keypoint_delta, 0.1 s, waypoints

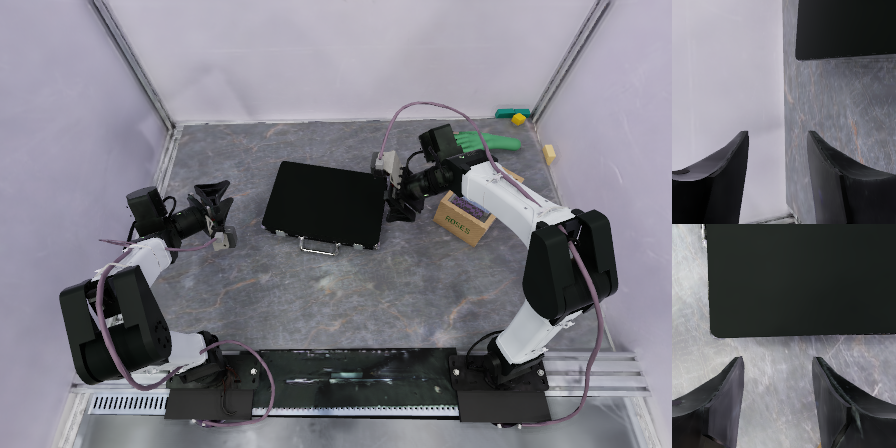R 106 729 458, -71 69 15, 21 0 98, 49. L -274 702 485, 74 24 62, -1 94 -35, 42. Camera 859, -2 87 50, 100 3 0

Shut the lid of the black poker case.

R501483490500501496504503504 L500501499501495502501504499
